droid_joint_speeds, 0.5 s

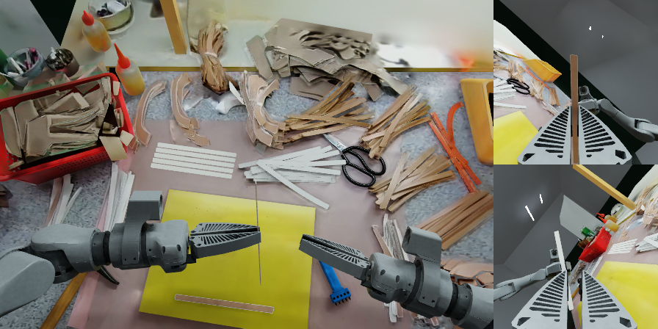R joints -81 -39 -6 -83 65 -46 62, 497 -83 164, 32 94 5, 54 -14 -83, 23. L joints 26 61 92 -84 -97 8 -59, 503 17 190, 14 -99 -5, -72 -13 68, 10. Camera 316 -8 834, 45 6 -89, 5 -100 -4

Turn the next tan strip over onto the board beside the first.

[0.57, 0.01, -0.40, 0.41, -0.49, 0.24, 0.20, 0.80, -0.28, -0.01, -0.05, -0.06, 0.58, 0.37, 0.05, 0.94]
